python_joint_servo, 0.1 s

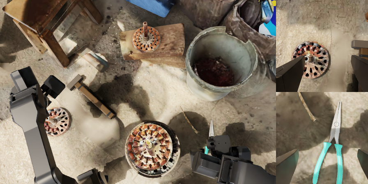R joints 73 72 54 -63 23 67, 128 -114 124, 41 3 -91, 8 -100 1, 72. L joints 25 82 81 -63 -14 -25, 282 489 218, 28 39 -88, 81 -59 -1, 56. Camera 75 86 980, 30 8 -95, 2 -100 -8
right.servo_j([1.282, 1.253, 0.940, -1.103, 0.399, 1.170])
right.gripper.move(0.072)
left.servo_j([0.438, 1.438, 1.411, -1.101, -0.245, -0.443])
left.gripper.move(0.056)

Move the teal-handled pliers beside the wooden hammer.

right.servo_j([1.278, 1.303, 0.794, -1.001, 0.391, 1.346])
left.gripper.move(0.057)
